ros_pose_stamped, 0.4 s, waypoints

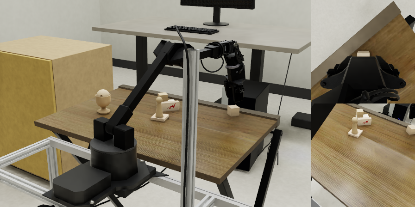R 495 -82 65, 13 -10 -99, -65 -76 0, 41. Camera -605 -507 449, 79 52 -33, 55 -84 0
pose: {position: {x: 0.4952, y: -0.0817, z: 0.0653}, orientation: {x: 0.934, y: -0.347, z: 0.079, w: 0.027}}
gripper: {position: 0.0407}

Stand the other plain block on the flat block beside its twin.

pose: {position: {x: 0.4932, y: -0.0838, z: 0.0271}, orientation: {x: 0.933, y: -0.350, z: 0.074, w: 0.029}}
gripper: {position: 0.0423}
